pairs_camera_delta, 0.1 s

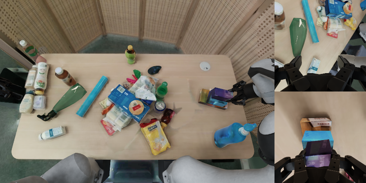R 515 25 834, -34 24 91, -28 89 -35, 44. L -503 5 634, 57 39 72, 59 41 -69, 79. Camera 907, 0 -36 -93

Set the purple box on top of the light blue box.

R: position x=-1 y=-1 z=-1 rotation rx=+0.4 ry=+0.0 rz=+0.0 grip=+29 | L: position x=+0 y=+0 z=+0 grip=+1
